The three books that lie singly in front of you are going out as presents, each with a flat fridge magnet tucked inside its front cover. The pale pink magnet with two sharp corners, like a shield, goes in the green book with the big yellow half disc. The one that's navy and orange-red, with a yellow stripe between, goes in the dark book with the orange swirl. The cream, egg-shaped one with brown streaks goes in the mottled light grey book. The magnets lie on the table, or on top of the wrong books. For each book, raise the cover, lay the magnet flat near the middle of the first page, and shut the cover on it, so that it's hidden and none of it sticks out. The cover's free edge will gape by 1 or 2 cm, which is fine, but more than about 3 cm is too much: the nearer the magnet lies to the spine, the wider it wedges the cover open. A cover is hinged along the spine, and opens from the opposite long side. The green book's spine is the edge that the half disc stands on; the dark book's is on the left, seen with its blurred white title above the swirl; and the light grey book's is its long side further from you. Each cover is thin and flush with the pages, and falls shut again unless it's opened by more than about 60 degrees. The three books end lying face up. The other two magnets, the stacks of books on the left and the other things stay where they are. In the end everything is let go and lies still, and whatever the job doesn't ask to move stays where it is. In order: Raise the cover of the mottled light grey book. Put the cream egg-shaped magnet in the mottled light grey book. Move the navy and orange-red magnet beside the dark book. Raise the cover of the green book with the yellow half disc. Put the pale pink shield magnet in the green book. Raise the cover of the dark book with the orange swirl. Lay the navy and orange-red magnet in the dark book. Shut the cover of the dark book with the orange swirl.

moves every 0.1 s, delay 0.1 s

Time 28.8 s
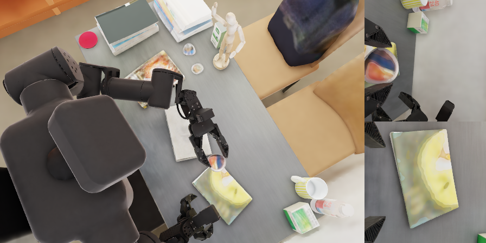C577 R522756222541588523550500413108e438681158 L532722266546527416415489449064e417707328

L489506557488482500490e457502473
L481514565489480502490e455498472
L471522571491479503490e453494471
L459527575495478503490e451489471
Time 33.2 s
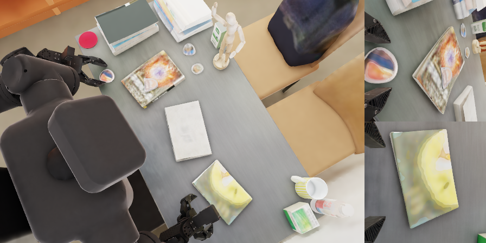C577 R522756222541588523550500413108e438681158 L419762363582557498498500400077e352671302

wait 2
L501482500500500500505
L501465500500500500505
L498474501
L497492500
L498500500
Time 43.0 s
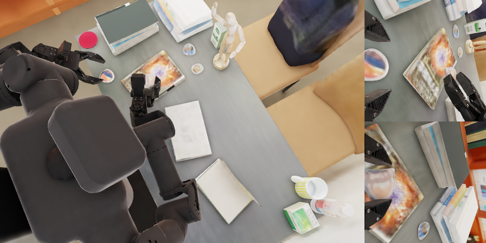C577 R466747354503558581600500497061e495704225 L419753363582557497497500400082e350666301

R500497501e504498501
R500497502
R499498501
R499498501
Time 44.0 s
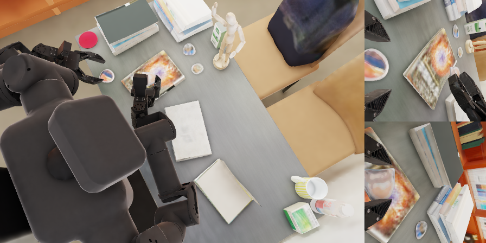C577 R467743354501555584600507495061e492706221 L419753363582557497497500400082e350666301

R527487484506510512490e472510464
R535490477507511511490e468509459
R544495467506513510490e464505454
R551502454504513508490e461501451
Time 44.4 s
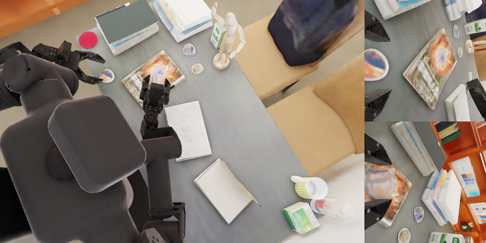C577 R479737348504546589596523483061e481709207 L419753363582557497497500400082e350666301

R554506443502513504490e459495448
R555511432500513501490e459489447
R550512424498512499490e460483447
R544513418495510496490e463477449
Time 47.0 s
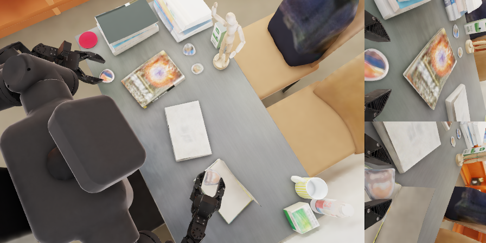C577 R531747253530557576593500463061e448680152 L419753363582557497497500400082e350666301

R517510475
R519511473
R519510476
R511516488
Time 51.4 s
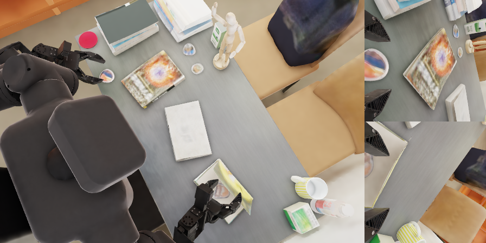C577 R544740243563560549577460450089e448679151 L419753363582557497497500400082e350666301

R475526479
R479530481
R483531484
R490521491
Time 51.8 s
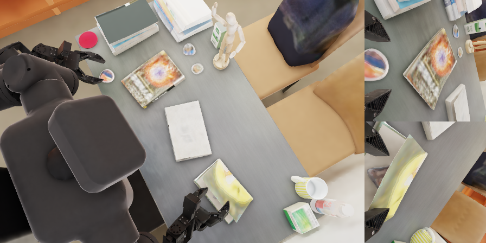C577 R535750236563561549577460450089e442672148 L419753363582557497497500400082e350666301

R489511492
R487505490
R483491486
R483474485
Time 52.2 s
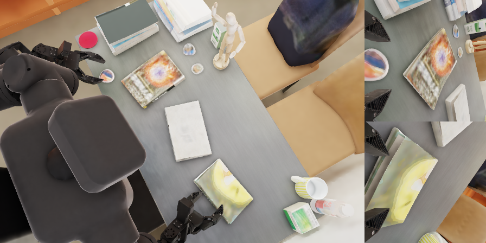C577 R530753232562561549577461450089e440668147 L419753363582557497497500400082e350666301

R490479492
R496494496
hold
hold
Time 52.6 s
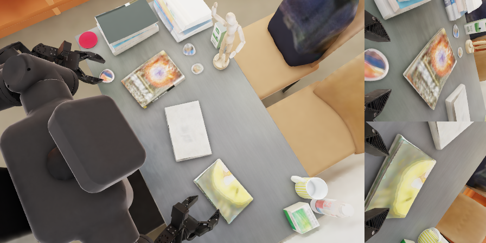C577 R527747229562561549577461451089e437661145 L419753363582557497497500400082e350666301

hold
R505483502500500500510
R510465505500500500510
R512455507500500500517
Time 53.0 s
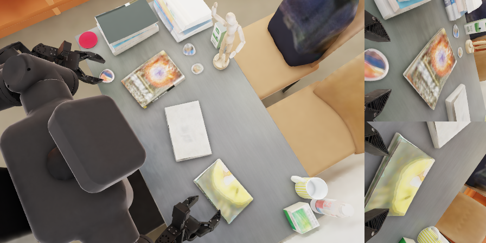C577 R528743230562562548578461451093e437660145 L419753363582557497497500400082e350666301

R511456506500500500513
R507473504500500499508
R503491501
hold
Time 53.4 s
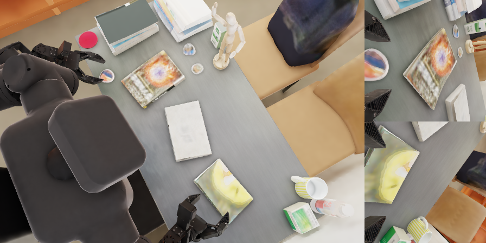C577 R531730232562562548577461451108e436657144 L419753363582557497497500400082e350666301

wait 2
L507500497500504500500e501503504
L523503490501515501500e505512515
L541505485504530503500e511522530
L549504488507539506500e517528543
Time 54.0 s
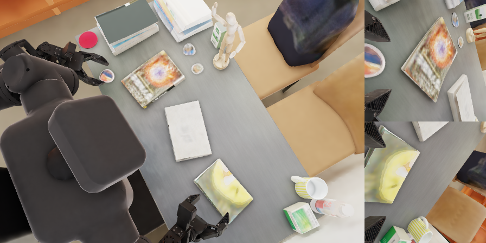C577 R531730232562562548577461451108e436657144 L422755361581558490488499401082e350667303

L543503498511543510500e523528551
L532500514514542514500e527524554
L522495531517537517500e529518553
L515488543519530517500e528511547
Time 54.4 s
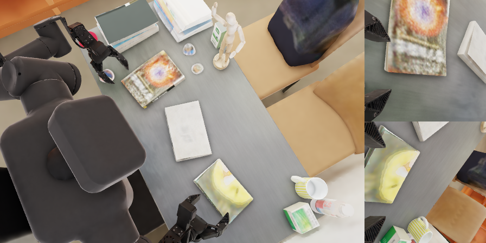C577 R531730232562562548577460451108e436657144 L436758360545577456428502431082e360678324

L510485542517521513500e523505537
L507487529511511508500e514502522
L504494512504504503500e506501509
L503498503
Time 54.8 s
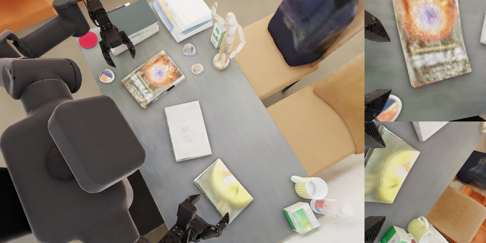C577 R531730232562562548577460451108e436657144 L438753373520591463412500452082e367681337

hold
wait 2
L502514497
L503529494
L503530492
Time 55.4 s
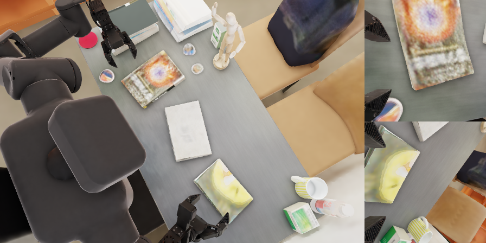C577 R531730232562562548577460451108e436657144 L439757374520591464412500452082e368681338

L503520494e501498505
L504513495e500496505
L501508496
L502505495
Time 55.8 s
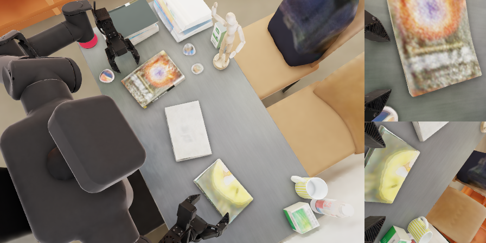C577 R531730232562562548577460451108e436657144 L441764371520591464412500453082e370682339

L503501497
L504500496
L504499496
L503498496
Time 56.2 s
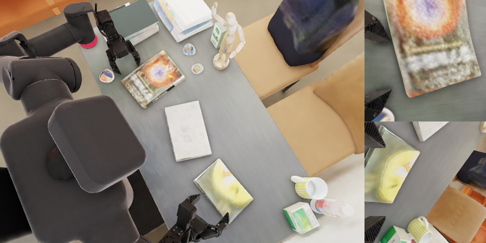C577 R531730232562562548577460451108e436657144 L442765370519591464412500452082e370682339

L502498496
L503498496
L503498496
L503497496
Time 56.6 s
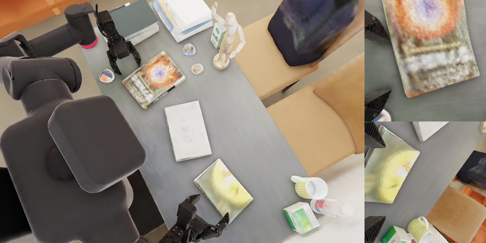C577 R531730232562562548577460451108e436657144 L442765369519591464412500452082e369683338

L502497496
L502497497
L502495497e496495502
L502493497e495494502
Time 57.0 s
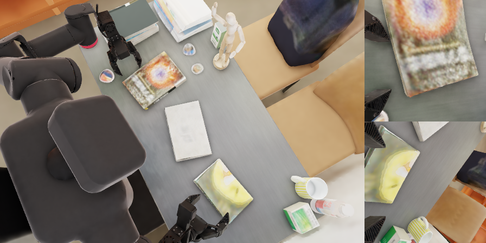C577 R531730232562562548577460451108e436657144 L443763368519591463412500452082e369682338

L502490497
L503488497
L504483495
L505479494
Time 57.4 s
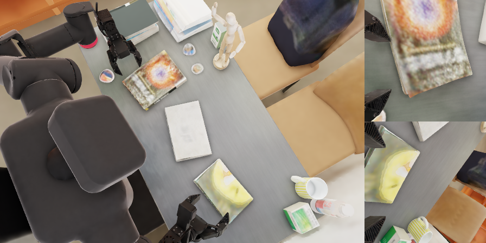C577 R531730232562562548577460451108e436657144 L444759367519591463412499452082e367680338

L512465486499500498500e491489501
L518454478497500498500e490486503
L521453472493501496500
L524457468490501494500
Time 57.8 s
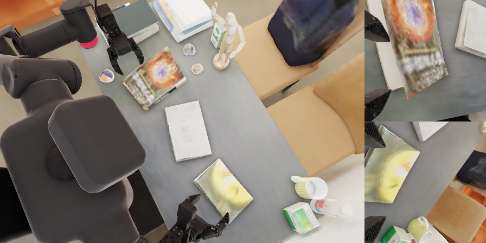C577 R531730232562562548577460451108e436657144 L450744359521589459412499452082e365677338

L523469472491500494500e499493507
L522478475494500495500e499489511
L518487475494501497500
L520489472493501496500
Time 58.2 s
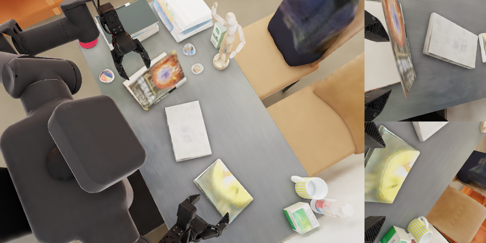C577 R531730232562562548577460451108e436657144 L458733349528582450412500452082e365675340

L522492472493500496500
L521494473494500496500e505500507
L514497482496500497500e503497508
L495482504
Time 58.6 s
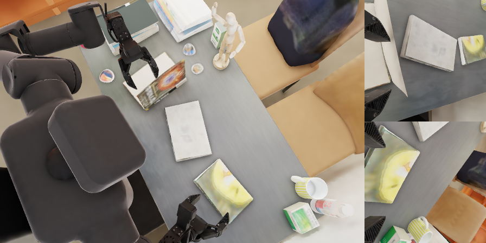C577 R531730232562562548577460451108e436657144 L467729337533574441412500452082e367676342

L483464520
L489474519
L498493508e497493503
Le499495503
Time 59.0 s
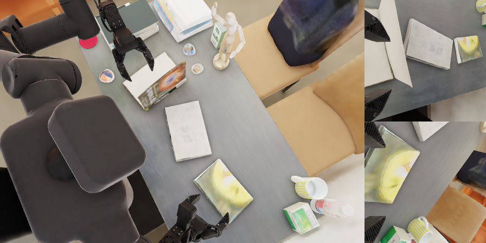C577 R531730232562562548577460451108e436657144 L463720342533574441412500452082e365674342

hold
hold
hold
L498505503499497500500e497499497
L493518511496489498500e490500484
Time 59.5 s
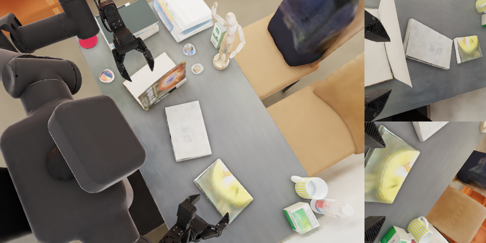C577 R531730232562562548577460451108e436657144 L463721342533574441413500452082e364673341

L483536521493478496500e481500466
L465551529492469496500e474496452
L442559533493463498500e472489444
L420558533496460501500e473481442
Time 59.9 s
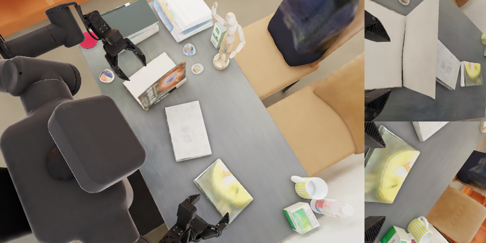C577 R531730232562562548577460451108e436657144 L455736352557566451434501425082e357672328

L408550527499462504500e478477445
L413536518501470506500e485477456
L440520509501481505500e492484473
L475507503501492502500e497493489
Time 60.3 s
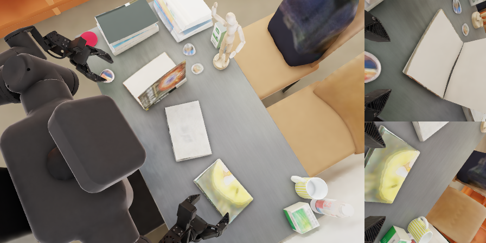C577 R531730232562562548577460451108e436657144 L422754362571568482476499403082e349665308

L495501500
hold
hold
hold
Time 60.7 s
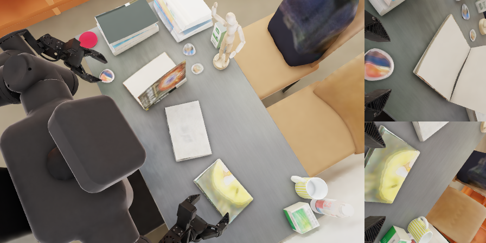C577 R531730232562562548577460451108e436657144 L418754363571569486480500402082e349664306

L500512501
L501523502
L502521501
L503514501
L502508501
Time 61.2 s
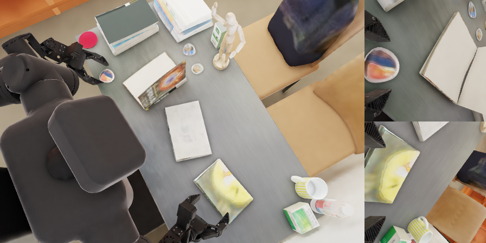C577 R531730232562562548577460451108e436657144 L418762363571569486481500402082e350667308

L502505501
L501502500500501500464
L501501500500501500464
L501500500500500500472
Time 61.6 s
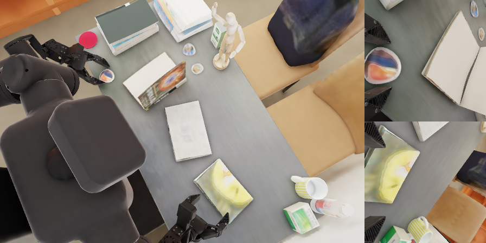C577 R531730232562562548577460451108e436657144 L418763363571569486480500402069e351669308

L501501500500500500483
L501500500500500500483
L501500500500500500483
L500494500
L500488500
L500469501
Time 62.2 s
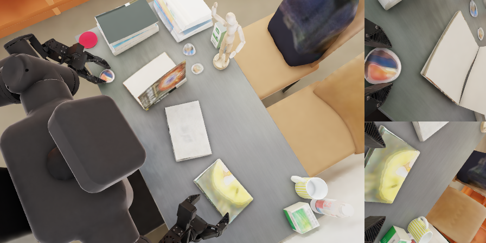C577 R531730232562562548577460451108e436657144 L419763363571569485480500402063e351668308

L500454500
L499468500
L498490500
hold
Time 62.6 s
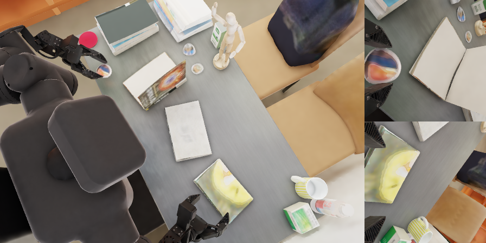C577 R531730232562562548577460451108e436657144 L419750363571569486480500402063e347660305

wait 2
L509499502500501499490e501501505
L533499507500502497490e502504520
L563497509500504496490e506507539
L583495503499507496490e510508552
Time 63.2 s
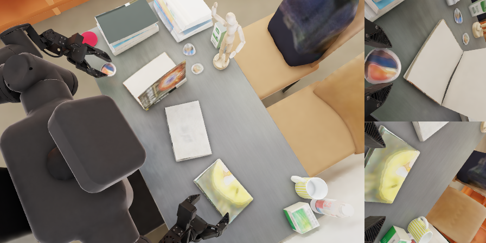C577 R531730232562562548577460451108e436657144 L427750366572568485480500402063e348661311

L589494494499509498490e516507559
L583495485500510500490e520503560
L568496478500509501490e522499553
L547498478501508503490e519497541
